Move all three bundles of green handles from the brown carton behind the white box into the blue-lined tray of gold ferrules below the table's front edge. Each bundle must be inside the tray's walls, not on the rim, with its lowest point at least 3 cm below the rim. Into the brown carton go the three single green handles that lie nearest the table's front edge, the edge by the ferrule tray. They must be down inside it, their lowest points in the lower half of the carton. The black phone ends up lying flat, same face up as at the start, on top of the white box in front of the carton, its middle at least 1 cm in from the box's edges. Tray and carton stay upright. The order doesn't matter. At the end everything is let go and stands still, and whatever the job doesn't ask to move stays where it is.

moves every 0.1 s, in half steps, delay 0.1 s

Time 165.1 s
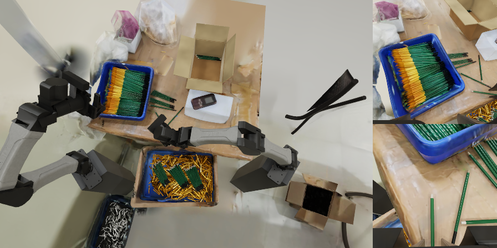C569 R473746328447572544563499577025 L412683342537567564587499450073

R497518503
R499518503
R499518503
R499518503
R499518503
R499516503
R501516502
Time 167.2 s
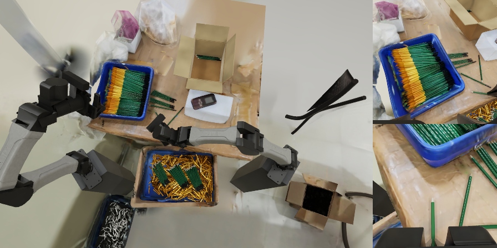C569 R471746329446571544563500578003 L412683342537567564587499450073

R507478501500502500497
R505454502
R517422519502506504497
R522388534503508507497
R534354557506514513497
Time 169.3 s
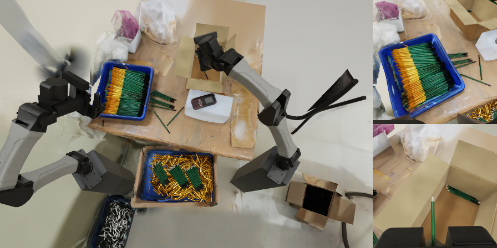C569 R523701409475566571594499535004 L412683342537567564587499450073

R515562579502514504497
R505562561502512505497
R500558548503514507497
R498556536501512508497
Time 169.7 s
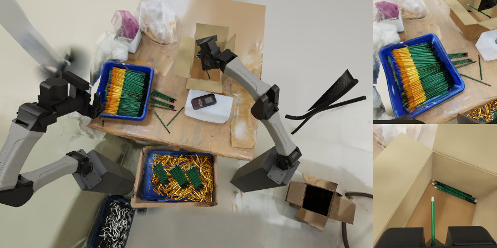C569 R527721419482571568596496529004 L412683342537567564587499450073

R498564525499514507497
R498568516498512505497
R498572510497510503497
R495554504500508504497
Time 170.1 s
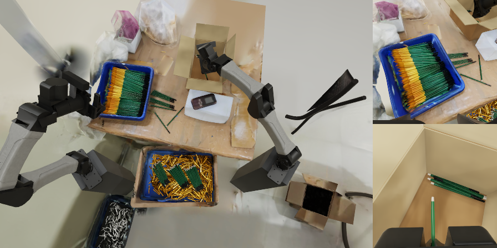C569 R528736423485573567597497525004 L412683342537567564587499450073

R490532502502506505497
R487506501505504506497
R483492501508502508497
R485492500508502508497
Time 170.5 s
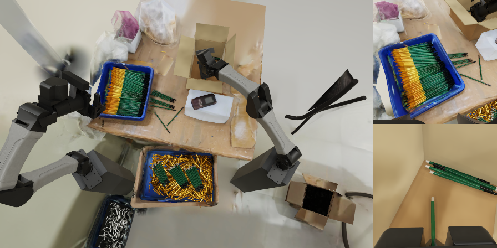C569 R528746423486574566597497524003 L412683342537567564587499450073

R489492494504502505497
R489492494
R489492494
R489492494
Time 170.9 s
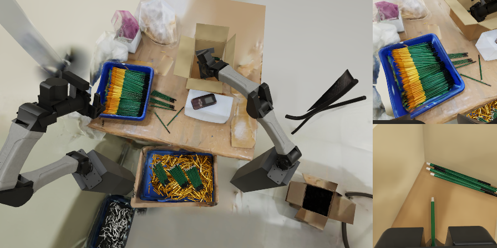C569 R528746424486574566597497524003 L412683342537567564587499450073

R489492494
R489490494
R489492494
R489492494
R489492494
R489492494
R489492494
R489492494
R489490494502502505517
R489492494502502505517
R489492494502502505515
R483492490501500506500
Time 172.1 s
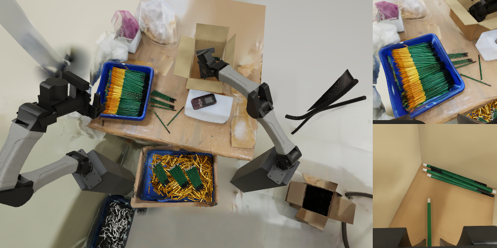C569 R529746424488573567597496522020 L412683342537567564587499450073

R488492492
R489492494
R489492494
R489478494503502507500
R487464495504502509500
R486438493508502512500
R484412494511500515500
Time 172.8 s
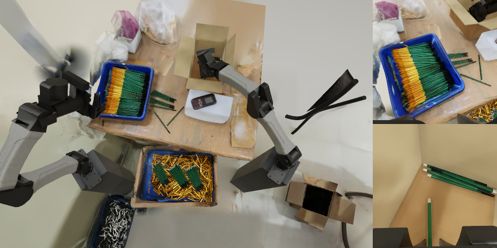C569 R529746424488573568597496522020 L412683342537567564587499450073

R483378490514500518500
R479342487518498520500
R468302477521496522500
R459268468522494521500
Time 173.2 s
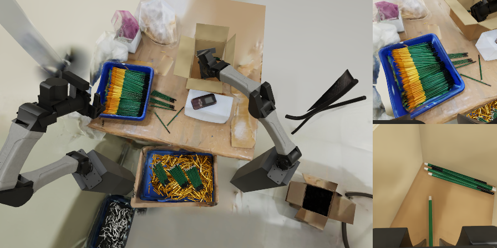C569 R529743422486573567597498523020 L412683342537567564587499450073

R446254447525492522500
R433248433528488525500
R429258405528486523500
R427272386525486522500
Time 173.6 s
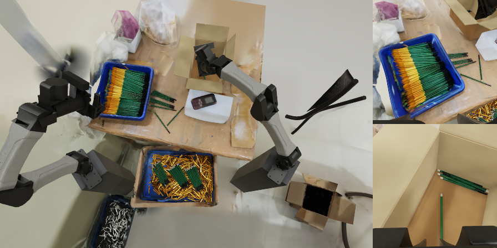C569 R521722410480572566595499530020 L412683342537567564587499450073

R427300370524486520500
R425322365522486521500
R427360360518486516500
R429396356514488511500
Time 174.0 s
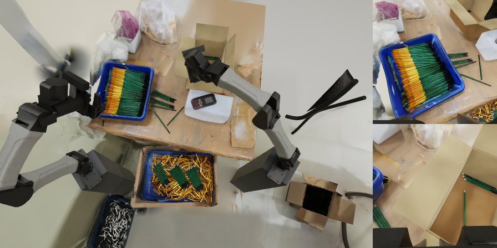C569 R506706388469569565590500543020 L412683342537567564587499450073

R426436364513488510500
R426462373511490510500
R427494386509492509505
R428518398509492509505
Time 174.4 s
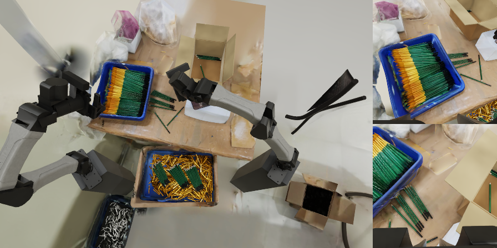C569 R492708365462569562585498553022 L412683342537567564587499450073

R430550411505494506500
R435584417503494501500
R443596431501496497500
R451592443502496499500
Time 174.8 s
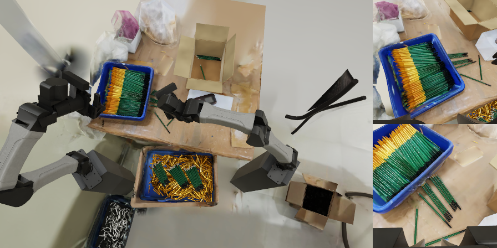C569 R479723350458569559580498560025 L412683342537567564587499450073

R463564466
R473540484504502505500
R485506496505504506500
R489482500506504508500
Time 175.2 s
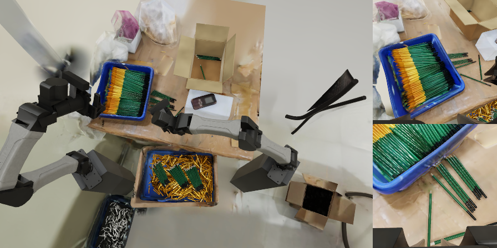C569 R475739344458571557578497562025 L412683342537567564587499450073

R490464502507504510500
R492462501506506508500
R495462502506504508500
R493462503506504508500
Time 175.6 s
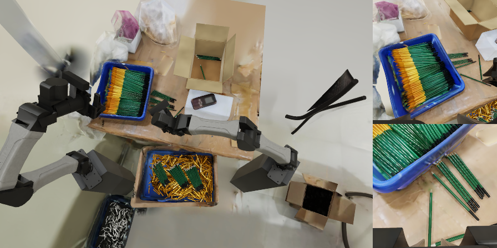C569 R475739345458570558579497561025 L412683342537567564587499450073

R494464501506504508500
R494464501503502507500
R495468498503502507500
R494468496502500505500
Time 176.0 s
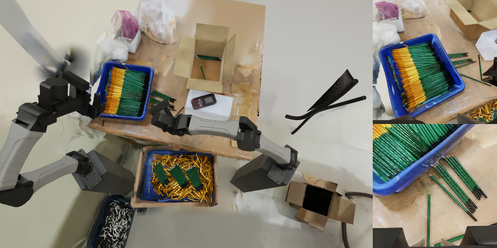C569 R475738345459569559580496560025 L412683342537567564587499450073

R495470498501500506500
R495472498501500506500
R496472500
R496476502
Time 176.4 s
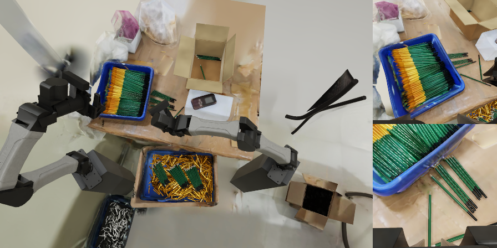C569 R475736345458568560580497560025 L412683342537567564587499450073

R498486501
hold
R500504500
R500504500
